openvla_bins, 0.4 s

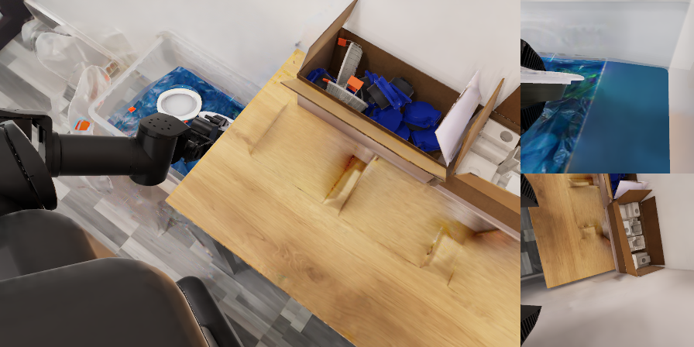R 205 206 164, 43 -7 90, 67 69 -27, 94. L -108 -121 1084, 30 -25 92, -37 86 35, 30. Camera 674, 0 -36 -93

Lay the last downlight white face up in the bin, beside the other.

128 128 128 128 128 128 255 129 131 137 128 128 128 0
